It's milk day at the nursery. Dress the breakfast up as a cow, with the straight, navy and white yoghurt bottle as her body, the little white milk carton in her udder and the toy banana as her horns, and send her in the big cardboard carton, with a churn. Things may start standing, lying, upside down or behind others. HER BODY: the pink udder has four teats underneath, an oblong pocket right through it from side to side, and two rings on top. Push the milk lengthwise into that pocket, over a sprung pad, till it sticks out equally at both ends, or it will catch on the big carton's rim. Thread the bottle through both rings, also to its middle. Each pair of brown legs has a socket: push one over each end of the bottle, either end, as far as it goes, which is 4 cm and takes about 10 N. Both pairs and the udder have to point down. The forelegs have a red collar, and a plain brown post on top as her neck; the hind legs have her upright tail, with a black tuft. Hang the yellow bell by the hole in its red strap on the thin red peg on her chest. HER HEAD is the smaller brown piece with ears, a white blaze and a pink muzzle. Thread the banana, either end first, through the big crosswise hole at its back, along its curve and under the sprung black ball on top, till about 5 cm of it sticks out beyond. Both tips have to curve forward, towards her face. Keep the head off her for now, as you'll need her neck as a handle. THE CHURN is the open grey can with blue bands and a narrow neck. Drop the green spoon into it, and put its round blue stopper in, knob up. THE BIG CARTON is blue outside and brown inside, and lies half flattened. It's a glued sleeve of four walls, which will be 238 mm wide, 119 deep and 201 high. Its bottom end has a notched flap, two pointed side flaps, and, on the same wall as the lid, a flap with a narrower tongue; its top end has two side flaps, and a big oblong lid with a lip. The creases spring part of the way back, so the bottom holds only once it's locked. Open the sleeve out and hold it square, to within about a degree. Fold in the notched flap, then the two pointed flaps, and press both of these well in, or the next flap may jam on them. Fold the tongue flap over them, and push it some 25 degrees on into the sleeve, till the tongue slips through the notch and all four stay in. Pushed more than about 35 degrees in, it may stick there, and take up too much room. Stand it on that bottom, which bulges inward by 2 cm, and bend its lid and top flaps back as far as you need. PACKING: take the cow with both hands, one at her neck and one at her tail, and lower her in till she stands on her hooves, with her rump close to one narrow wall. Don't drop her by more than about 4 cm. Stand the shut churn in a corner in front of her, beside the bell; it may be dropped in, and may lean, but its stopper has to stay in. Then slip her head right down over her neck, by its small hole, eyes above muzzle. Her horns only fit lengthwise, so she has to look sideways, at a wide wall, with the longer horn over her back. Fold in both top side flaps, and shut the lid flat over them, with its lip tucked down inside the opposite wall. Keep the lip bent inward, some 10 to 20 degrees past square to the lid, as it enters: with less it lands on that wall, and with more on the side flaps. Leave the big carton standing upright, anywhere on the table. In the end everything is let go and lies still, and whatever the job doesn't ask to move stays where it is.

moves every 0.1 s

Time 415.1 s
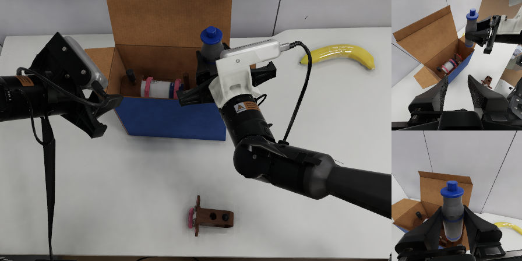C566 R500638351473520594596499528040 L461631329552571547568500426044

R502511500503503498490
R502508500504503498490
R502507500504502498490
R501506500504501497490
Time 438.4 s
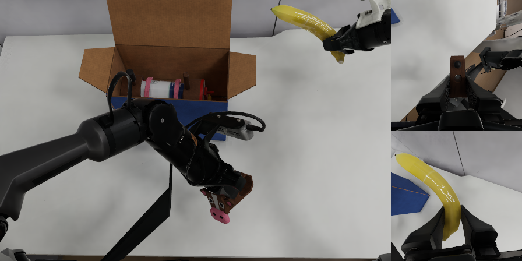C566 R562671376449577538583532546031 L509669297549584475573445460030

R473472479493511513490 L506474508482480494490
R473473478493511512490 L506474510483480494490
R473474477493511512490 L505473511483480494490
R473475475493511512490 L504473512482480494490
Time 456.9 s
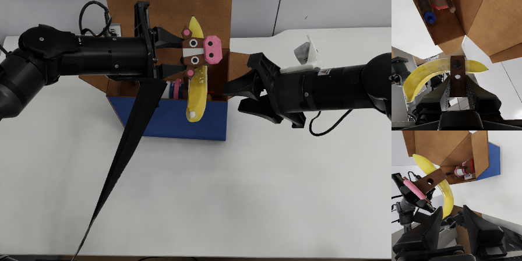C566 R507637325422557524554582479043 L492632344587544522496461592030

R511504501515493492500 L499498496517506517490
R511504502515494492500 L498498497517506517490
R511504503515494492500 L497498499517506517490
R511504504515494492500 L496498501517506517490
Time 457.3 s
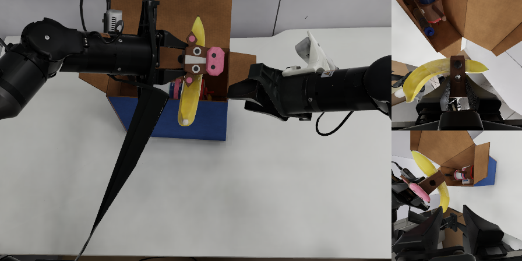C566 R509638325424559527560580494043 L491632343581554523511448585030

R510504504515494492500 L495498501517506517490
R510503504516494492500 L495499502517506517490
R510503505516494492500 L495499503517506517490
R510503505516494492500 L494499505517506518490
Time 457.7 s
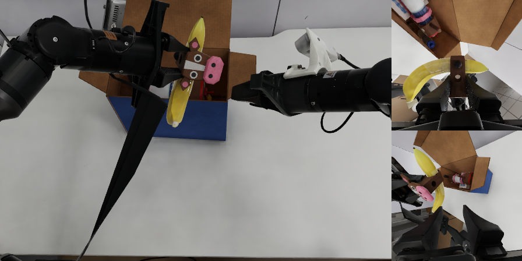C566 R512640327427561531567573514043 L490632343571565527531437571030

R510503505515494492500 L494499506517506518490
R510503505515494492500 L493499507517506518490
R510503506515494492500 L494500507517507518490
R509503506515494492500 L494501508516507519490
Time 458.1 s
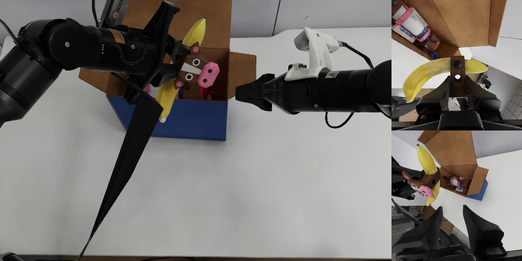C566 R513641329429561535570566529043 L488632344562572532546434559030

R509503506515494492500 L494502508516507519490
R509503506515494492500 L494505509515507520490
R509503507515494492500 L494508509513507520490
R509503507515494492500 L494509510512507521490
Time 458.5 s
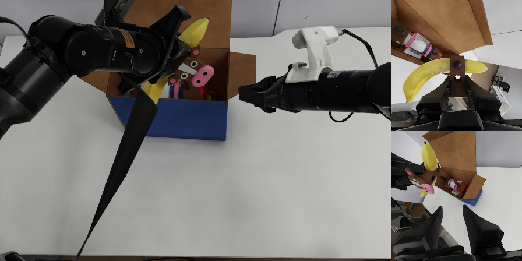C566 R515642332431561539572552546043 L487632346548577541566437542030

R508503507515494492500 L494510510512507522490
R508504507515494492500 L494510509512507522490
R507504508515494492500 L494511510512507523490
R507504509514495492500 L495511510511507522490
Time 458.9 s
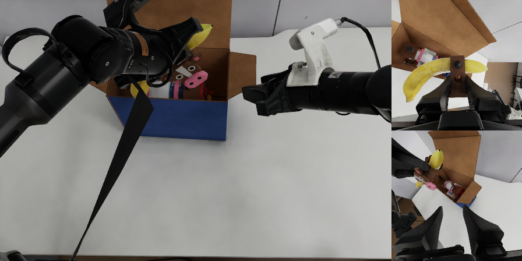C566 R517643334433560543572538558043 L486634348536581547580448529030

R507503509514495492500 L496510510511507522490
R507504509513495492500 L496510510510507523490
R506506510513495492500 L496510510510507523490
R506507510513495492500 L497510510510507523490
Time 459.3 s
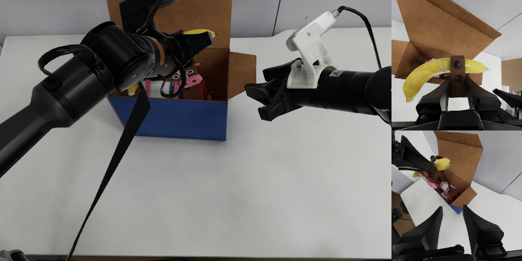C566 R518644338435559548569519570043 L485637350519582554593468517030

R507507511513496492500 L498510509510507523490
R507508511513496492500 L499509509510507524490
R507507511512497492500 L499508509510507524490
R506506507508498495500 L498505507507505517490
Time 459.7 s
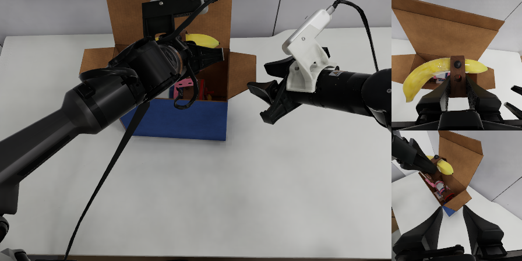C566 R520645341437557553566502575043 L486641352505580560599489507030

R504504504504500497500 L498505506506504512490
R503503501 L498505505505503510490
R502502501 L499506504504503509490
R502503500 L499510503502502508490
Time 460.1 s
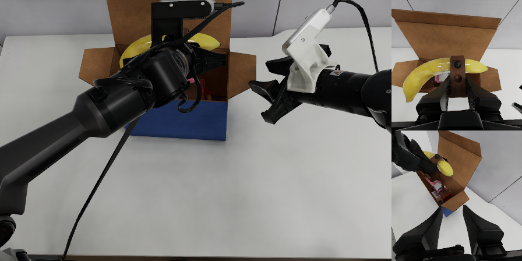C566 R521645342438556555566498575043 L486641353500577564600497503030

R502502500 L498513502501501506490
R502503500 L498512502501501504490
R502503499 L498509501501500503490
R502503499 L500506502
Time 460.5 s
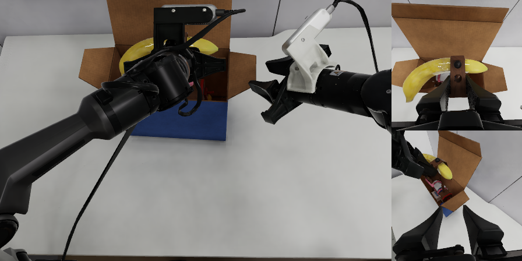C566 R521646342438556555566498575043 L485643353498577564600499504030

R502502499 L501504503
R502502499 L501503502502501502490
R501502499 L501503502501502502490
R501502499 L501503502501502502490
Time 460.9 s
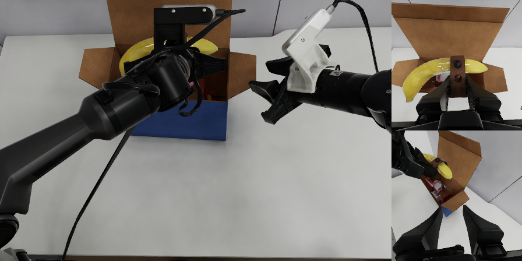C566 R521646342438556555566498575043 L485644353498577564600500504030

R502502499 L501503502501502502490
R502502500 L501503502
R502502500 L501503502
R502502499 L501503502
R502502499 L501503502
R501502499 L500502502
R501502499
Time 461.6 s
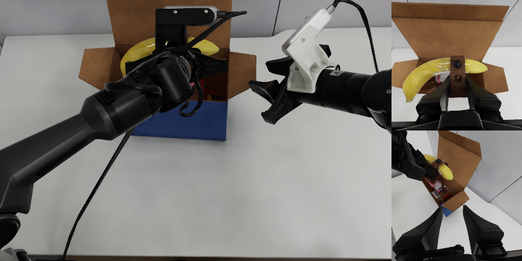C566 R521646342438556555566498575043 L486644354498577564600500503030

R502502499
R502502500
R502502500 L500508501
R502502499 L501515501
R501502499 L501521501501499500490
R501502499 L502522501
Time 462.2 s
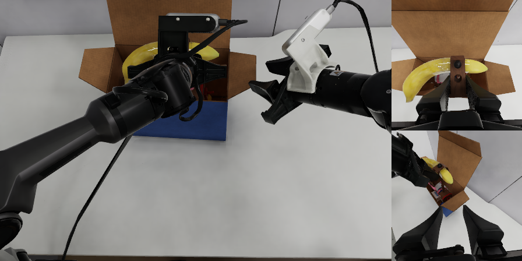C566 R521646342438556555566498575043 L486649354497576565600502502030

R502502499 L502521501
R502502500 L503519500
R502502500 L502514500
R501502499 L502511500501499498490
